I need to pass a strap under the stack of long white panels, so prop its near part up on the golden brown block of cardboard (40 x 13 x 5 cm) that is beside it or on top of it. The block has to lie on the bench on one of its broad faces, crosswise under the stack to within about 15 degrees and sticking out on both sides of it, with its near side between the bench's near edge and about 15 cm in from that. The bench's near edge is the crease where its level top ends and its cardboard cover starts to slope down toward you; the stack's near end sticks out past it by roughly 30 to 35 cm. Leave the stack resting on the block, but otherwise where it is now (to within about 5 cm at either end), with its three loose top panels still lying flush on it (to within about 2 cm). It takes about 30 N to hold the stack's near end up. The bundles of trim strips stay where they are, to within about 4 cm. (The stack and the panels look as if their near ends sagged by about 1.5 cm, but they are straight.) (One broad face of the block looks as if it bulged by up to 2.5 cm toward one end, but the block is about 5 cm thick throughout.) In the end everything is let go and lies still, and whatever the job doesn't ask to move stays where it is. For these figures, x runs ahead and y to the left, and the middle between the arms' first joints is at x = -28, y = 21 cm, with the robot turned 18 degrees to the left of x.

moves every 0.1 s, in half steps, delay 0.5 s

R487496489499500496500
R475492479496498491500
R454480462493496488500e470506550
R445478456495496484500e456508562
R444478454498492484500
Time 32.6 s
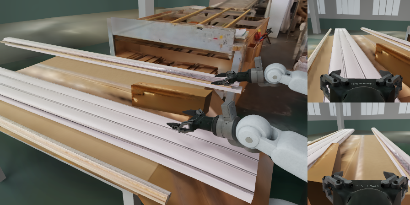C531 R582620505413529539541500591102e724613433 L523619415427526564566498575102e647611311

R442482456495494486500
R446494458499492478500
R446496458500492480500e430428668
R444496464501494482500e413436621
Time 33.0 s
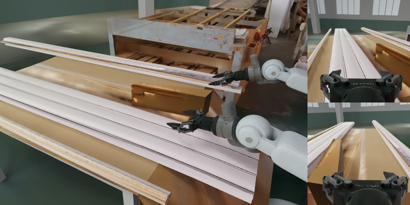C531 R574618497416541536540501592102e719611448 L523619415427526564566498575102e647611311

R441502464497494482500
R445498469498494484500
R453504477498496487500e421456548
R460506482497496490500e437462536
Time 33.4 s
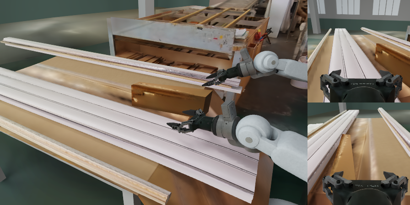C531 R563617488421553532537500593102e708602477 L523619415427526564566498575102e647611311

R469508488498498491500
R476506491500500493500
R480508490498498494500e464474519
R482506493498498494500e470466527
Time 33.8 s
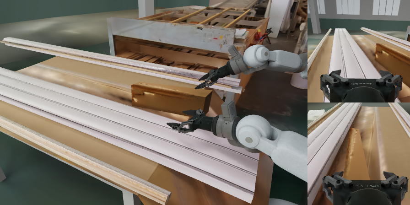C531 R554618482426561527534500594102e695594489 L523619415427526564566498575102e647611311

R491502504
R491504502
R490508497499500496500e481470521
R486508495e475460526
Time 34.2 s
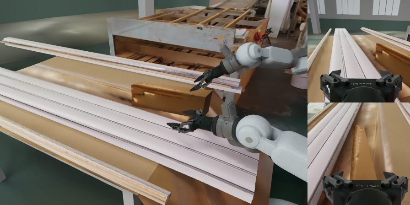C531 R549620479429566525533500594102e685589493 L523619415427526564566498575102e647611311

R488502507500500497500
R495506504
Re495488506
Re496490508
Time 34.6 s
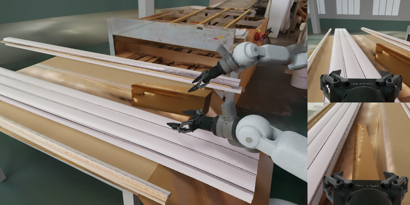C531 R547621478431568524533500595102e681585497 L523619415427526564566498575102e647611311

hold
hold
hold
hold
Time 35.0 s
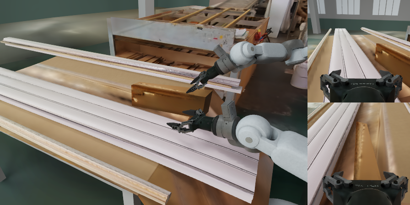C531 R546621479432569524533500595102e679581499 L523619415427526564566498575102e647611311

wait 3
R494506505
R488512507
R474524512502500499495e477472512 Le477492469
R462534513500500500495e466466515 Le470488463
R461534518503500500493
R464536519502500499495
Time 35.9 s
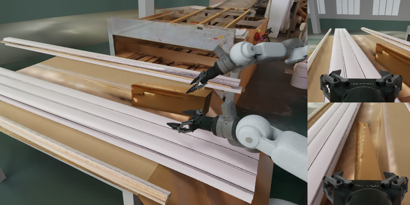C531 R545622480432569524533500595102e677579500 L523619415427526564566498575102e646611309

R473528510
R480518510e476474508 Le473488467
R488508501500500500460e483474510 Le475488469
R495500504503500500460
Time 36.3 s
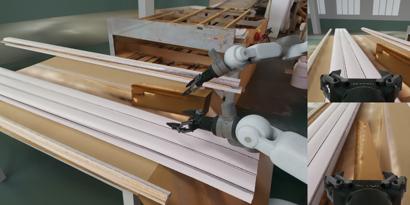C531 R539627482431569524533499594097e674576501 L523619415427526564566499575102e644610307

R498500501503500500460
R500502500502500499460
R500500497500500500460
R499500496500498500461
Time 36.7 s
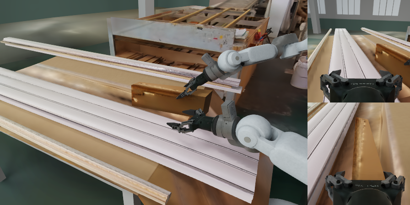C531 R535631484432569524533500595076e670574501 L523619415427526564566499575102e642609305

R499500496500498500462
R499500496500500500462
R500496497
R500490497
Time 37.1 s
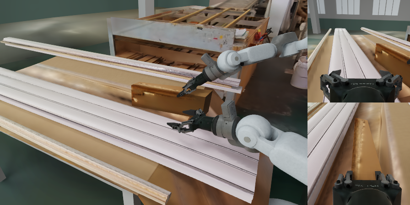C531 R535631484432569525533499594050e670573501 L523619415428526564566498575102e641609304

R503482500502496499490
R504470502504494499490e497462520 Le487494485
R512466509514490499490e499448528 L504500485504502495500e493488473
R518466514525484497490 L509500468506504491500
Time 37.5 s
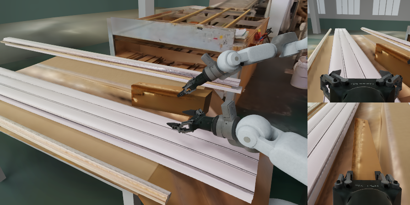C531 R535631484432569525533499594050e670572502 L523619415427526564566498575102e641609303

R522474516526484495490 L512498446509502486500
R521476512525484497490 L516498434513504483500
R514480509519486499490e502446523 L513496443509504486500e516470451
R513480511517488500490e499440523 L512498442509504486500e515466449
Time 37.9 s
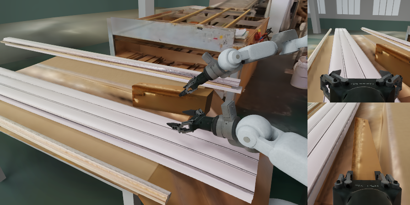C531 R538629484433570525527492596049e670568504 L524619414429527565567495574102e642607299

R513478515521488502490 L521498437513506483500
R514480512521486502490 L519504429511504482500
R519488509522486499490e503456515 L522504432513504481500
R518486511523486501490e501448514 L523506433513504481500
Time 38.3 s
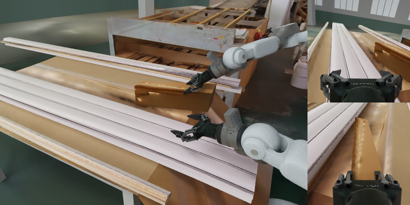C531 R543628486433569528517478596049e672561508 L527619404433529569567483572102e646603293

R512482513521486502490 L519510439510502483500e513454451
R512484513520488503490 L522512439510504483500e509448448
R514488512521488502490 L528514437511506482500
R516490511521486502490e500458507 L526516431513504481500
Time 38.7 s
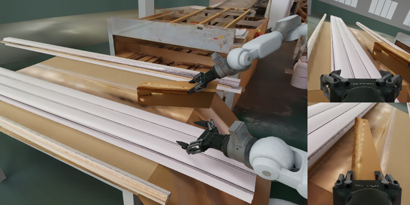C531 R547627488431566531507464593049e673553511 L532619392441530575567467566102e650596283

R516490511521486502490e499454508 L529520434512504479500
R515488514524486505490 L530522433512504479500e508448460
R514490512521488505490 L527520443510504483500e500448460
R514496512518488504490 L530524443510504483500
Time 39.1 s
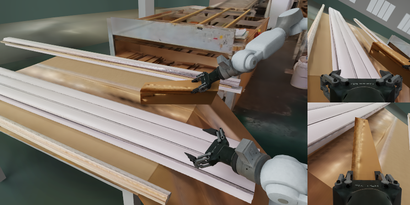C531 R551627490428561533497450586049e674546513 L539621378449530581564450559102e655586275

R511492512519486506490e500472503 L534524442513504481500
R514496512519488506490e497472502 L535530437511504477500
R504490509514492505490 L519520461505502486500e488462474
R501492504514492505490 L519520466508502487500e483462473
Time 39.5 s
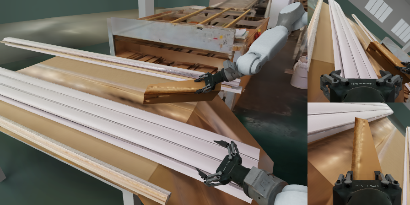C531 R555627492424555534489438577049e675541514 L546624367456529585558437551102e658578269

R505492506519488509490 L538526460511506482500
R512498509520486507490 L544540445512504479500
R515504514520486507490e501490502 L543540451513504478500
R515504517523486508490e500494500 L544542455512504476500e475478483
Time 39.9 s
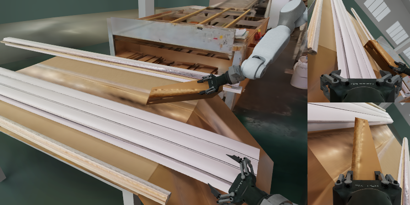C531 R558629494421551534485430570049e676538515 L552627358461528588552428545102e659572265

R509500516520488507490 L534534465509502481500e473476483
R508502514517488510490 L539540472510504483500
R511506514521486512490 L548544477513506481500
R513510518519490509490 L542546479509504481500
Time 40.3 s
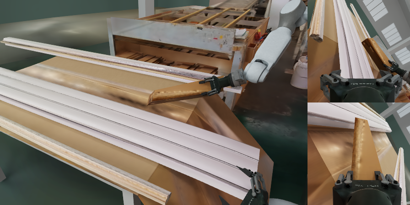C531 R561631495415543532481420557049e676538515 L562633349470522593542416534102e656567261

R512514516520488510490 L539544499510504480500
R511512514525484514490 L541546519513506478500e464520505
R508510514517488510490 L530534517511504484500e463510500
R507512512514490509490 L517524533509504486500
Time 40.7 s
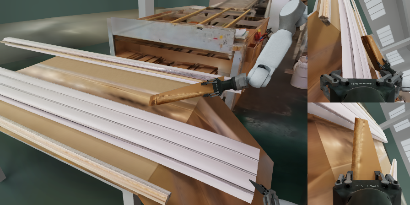C531 R563632497411535528480413544049e676539515 L570639344475518595533409526102e652566260

R503508510519486513490 L512520556513504481500
R506514511517488510490 L509514556511504482500
R505512514516488511490 L503510548510504483500e460516507
R500506510515488514490 L494506546509504486500e454510504
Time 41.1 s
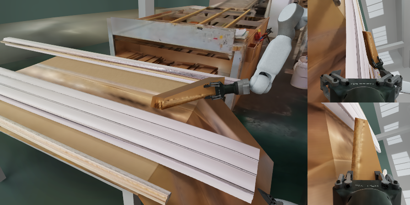C531 R566636499406525523482406529049e676542514 L579647347481512597521404516102e648571262

R501510512513490511490 L496506542507504490500
R500506510512492509490 L498504531506502491500
R498498507508496507490e506516498 L496504518502502493500e469496498
R496500505509494508490e506520495 L496504515501502494500e462490496
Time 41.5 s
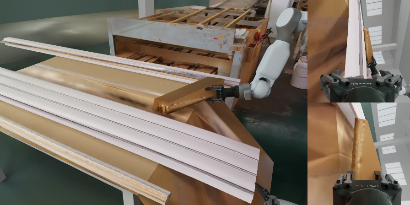C531 R568639500403517517486403518049e675546514 L581649357485506599510401508102e643575264

R496500508510494510490 L499504516501502494500
R497502512510494510490 L499502518
R496500505508492511490 L496502515502500496500
R498502507507492510490 L496500515504500495500e467496499
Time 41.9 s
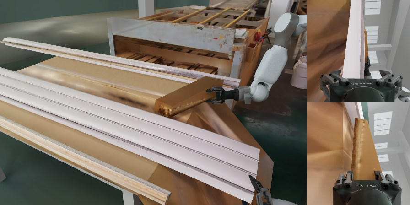C531 R569643502401511512490401509049e674551512 L580649364488502599503400503102e637577265

R498504507509494508490 L496502508e462488496
R498502507510494510490e510526493
R497498502505496506490e513518498
R497492510
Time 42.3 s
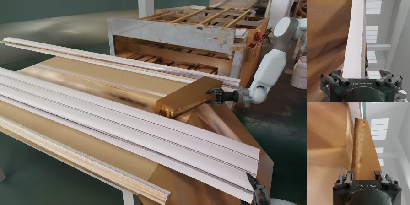C531 R569644503400505507495400503049e674555511 L580649367488501599500400501102e632577265

R494486509
R494486505
R494488505
R496490505
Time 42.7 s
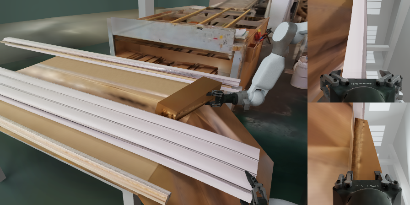C531 R569647503400502503498400499049e674559510 L580649368489501599499400501102e630576265

R497492502
R498494501
hold
hold
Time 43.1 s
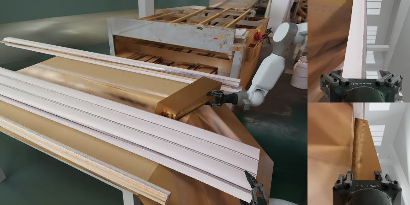C531 R569646503400501504499400499049e674559510 L580649368488501599499400501102e629576265

hold
hold
R500502500 L500500500500500500493
R500506500 L500500497500500500493
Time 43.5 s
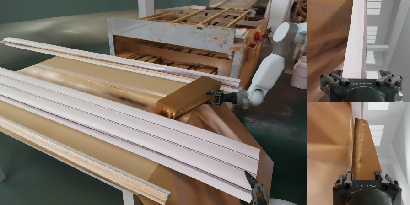C531 R568645504400501504499400499049e674559510 L580649368488501599499400501102e629576265

R500514500 L500500497500500500488
R500522497 L500500497500500500492e479488495
R499524496e510526493 L500498497500502500487e474486495
R499524498e514528492 L502500499500502500491
R502520503 L500498500500500500487
R504516505 L502498499500500500491
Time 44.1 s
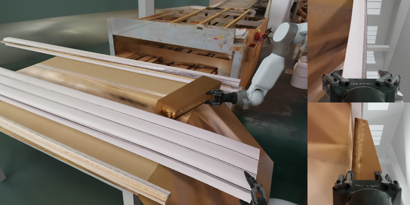C531 R569646504400500504500400498049e675561509 L579650367488501599499400501092e628575265

R502510499500500500518 L500498500500500500460
R503508498499500498518 L499498498500500500460e486494498
R503508498500500497515 L499498498500500500471e487494499
R503512498500500497505 L500498500500500500483
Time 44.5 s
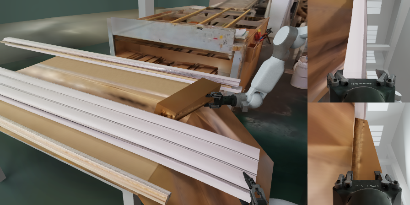C531 R568649504400500504500400498049e675564508 L579650367489501599499400501079e626574265

R506514498 L500498500500500500483
R505512496 L500498500500500500483
R502508496
R515506497 L500496500
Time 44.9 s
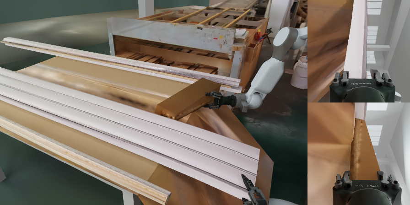C531 R568649504400499504501400498065e676565508 L579650367488501599499400501053e625574264

R526502498 L498494501
R552500499 L497488502503500500490
R569498499e560492518 L496482505506500501490
R550502500e553498511 L496482505e483494500
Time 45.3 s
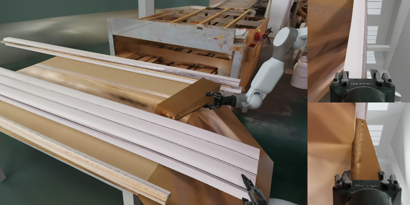C531 R568650504400500504500400498065e677564508 L579650367488502599499400501053e625573264

R540492508495504494500 L495476506506500501490e480492500
R540478503492506489500 L493470508508500501490
R541466515489510481500 L493464510510500500490
R531462515485512476500 L491456512511500502490
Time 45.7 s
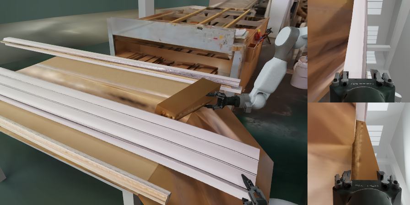C531 R578650503400500503500400498065e682562510 L579650367488502599499400502054e624573264

R520452520483514477493e571420522 L491444512510500500490
R519454523482514476493e576424516 L489434513510500500490
R517452530484514475495 L491430514510500500490
R514452532485514476500 L491430514510500500490e475460486
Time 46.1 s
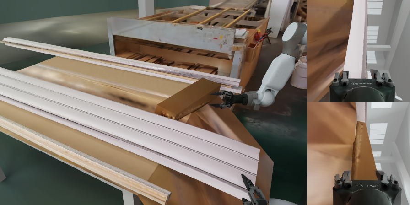C531 R586648505401510507490401503065e692556513 L579649367489502599499400502054e623571263

R515456534483514477500 L491428514510500500490e472454486
R515460537484514475500 L489426516508500501490
R510462537485514476500 L489426516508498501490
R508462538487514479500 L489428516508498501490
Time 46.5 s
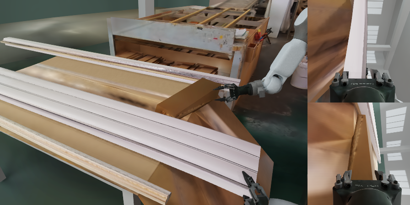C531 R591641510407533515469407518059e706540517 L579643367489502599498400502053e621565261

R508466541486512478500 L489430516509500498490
R506466545486512478500 L491432514509500498490
R504466552486514478500e522486493 L491432514508500501490
R506472552485516476500e510490497 L491432514508498501490
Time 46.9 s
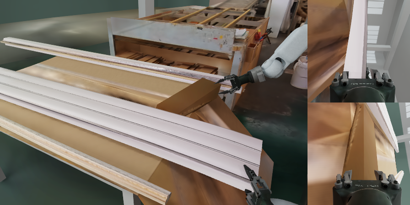C531 R594636516416551519456416532059e716530516 L579636367489503599497400503053e617558259

R503476558488516477500 L491440514508500501490
R501482559488514477500 L492450516510500500490
R496494555487514475500 L492460516510500500490e500496500
R494500552489512478500 L492464513510498503490
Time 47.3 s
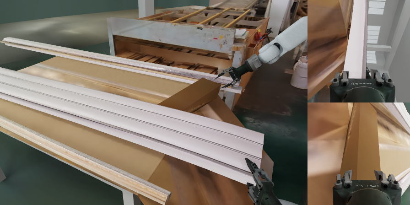C531 R598632524431570518443432547059e721525515 L578628367489504599495400504053e613549257

R493500538495508486500 L492466513510498503490
R494506529494508489500 L492468513510498503490
R494512519493508488500 L492468513508500501490
R493512518494506489500 L492468513508500501490
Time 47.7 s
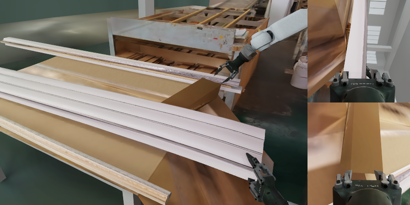C531 R600631533448584515437450560059e717522516 L578625367490505599494400504053e611544257

R495512516496504491500 L492468513508500501490
R496510515497504492500 L492470513510498503490
R496510511497504492500 L492470513510498503490
R496512508496506491500 L492470513510500503490
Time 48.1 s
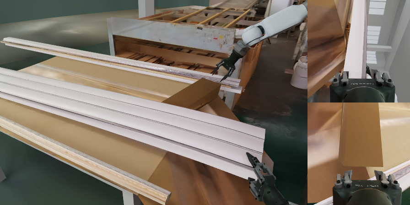C531 R599633538456589513436459565059e709520517 L578625367489505599494400504053e611544257

R496510508495504494500 L491468512510500500490
R495504506 L491468512508500501490
R499500506 L491468512510498503490
L491468512510498503490
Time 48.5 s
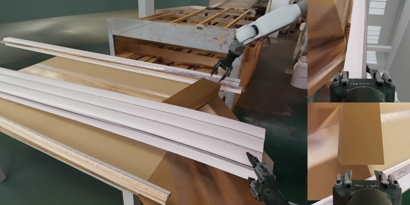C531 R599636539462592511436465568059e703520518 L578625367489505599494400504053e611544257

L491468512510498503490
L491468512510498500490
L491468512510498500490
L491468512511498502490
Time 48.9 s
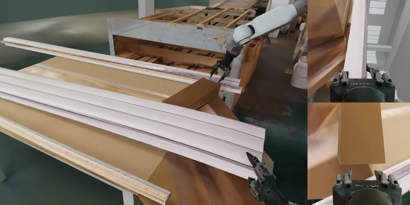C531 R599637540464593510436468570059e700520518 L578625367490505599494400504053e611544257

L491468512510498503490
L491468512508500501490
L491468512508500501490
L491470512510498503490
L491470512510498503490
L491470512510498503490
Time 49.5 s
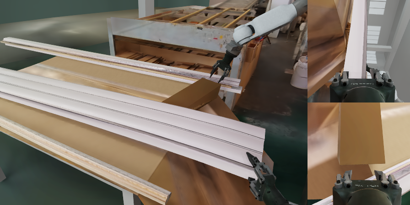C531 R598637540464593510436468570059e700520518 L578625367489505599494400504053e611544257

L491468512508500501490
L491468512508500501490
L491470512511498502490
L491470512511498502490
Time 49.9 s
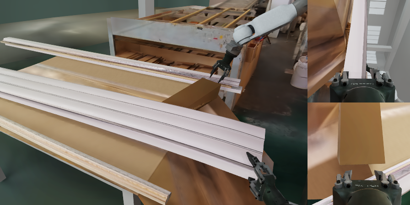C531 R598637540464593510436468570059e700520518 L578625367489505599494400504053e611544257

L491468512508498501490
L490468510508500501490
L491468512510500503490
L491470512510498503490
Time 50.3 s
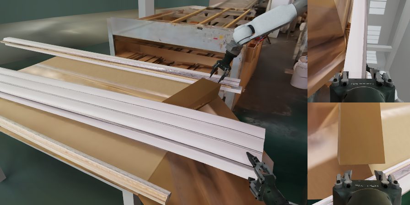C531 R598637540464593510436468570059e700520518 L579625367489505599494400504053e611544257

L490470510510498503490
L491468512510498500490
R497510500 L491468512510498500490
R496522501 L491468512510498503490
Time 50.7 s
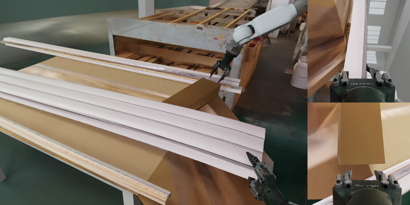C531 R598637540464593510436468570059e700520518 L579625367490505599494400504053e611544257

R492540499 L491468512510498503490
R490552500 L491468512510498500490
R489554496 L491468512510498500490
R491552494 L491468512508498501490
R483538487 L491468512510498503490
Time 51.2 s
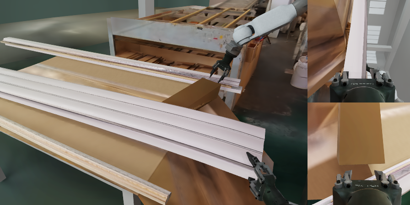C531 R598638540464593510436468570059e699521518 L579625367490505599494400504053e611544257

R480524483 L491470512510500503490
R463510480502494499500 L491470512510500503490
R453504480500492500500 L491470512508498501490
R435500473500488503500e454516494 L490468510510498500490
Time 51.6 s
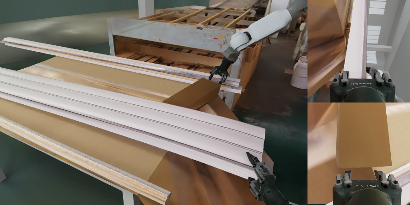C531 R595649540464593510436468570059e693525518 L578625367489505599494400504053e611544257

R432500475500488500500 L491470512511498502490
R428500473500488500500 L491470512510498503490
R420498469498486501500 L490468510508498501490
R439500475498490501500 L490468510508500501490
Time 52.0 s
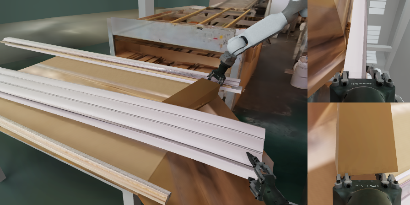C531 R588651537464593510434467567059e685527517 L579625367490505599494400504053e611544257

R441500474501490502500 L491470512508500501490
R437502469500490500500 L491470512510498503490
R441500467498490501500e459520485 L491470512510498503490
R441498464498490501500e461522484 L491470512510498503490
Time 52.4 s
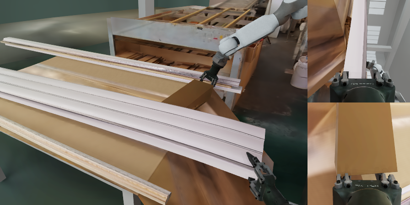C531 R577651534464593507429468562059e676529516 L578625367489505599494400504053e611544257

R438502464500490500500 L490470510508500501490
R449500465500492503500 L490470510508500501490
R452498461500492503500 L490470510510498503490
R448502464500492500500 L490470510510498503490
